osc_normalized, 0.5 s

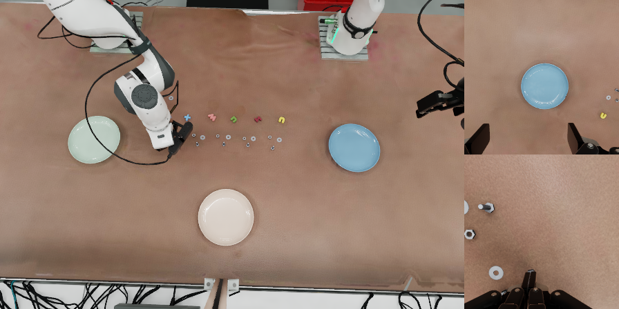R 499 -211 32, 0 -1 -100, 88 -48 1, 4. L 550 529 419, -6 2 -100, 7 -100 -3, 89. Camera 870 25 1033, -31 0 -95, -2 100 1

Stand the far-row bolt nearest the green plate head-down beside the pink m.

[-0.279, 0.245, 0.108, 0.000, 0.000, 0.000, 1.00, 0.000, 0.000, 0.000, 0.000, 0.000, 0.000, -1.00]
